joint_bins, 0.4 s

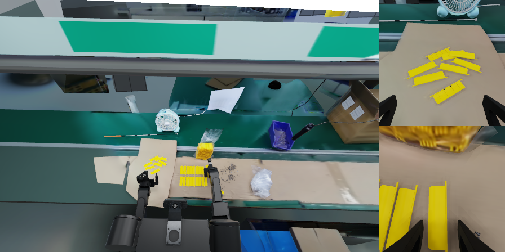R joints -17 7 4 -79 -8 6 60, 521 -209 11, 59 9 -81, 15 -99 0, 39. L joints -5 -5 2 105 6 0 -31, 441 234 92, 93 0 -36, 1 -100 1, 99. Camera -127 -50 1264, 67 0 -75, 1 -100 1

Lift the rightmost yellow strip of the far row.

128 128 128 128 128 128 125 68 128 128 128 128 128 128 128 253
